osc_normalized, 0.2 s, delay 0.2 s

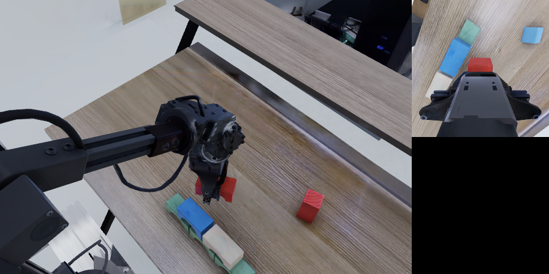R 248 13 95, 2 0 -100, 87 50 2, 29. Camera 38 -180 589, 43 43 -79, 71 -70 0

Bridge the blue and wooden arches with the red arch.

[-0.069, -0.053, 0.007, 0.001, 0.003, -0.216, 1.00]
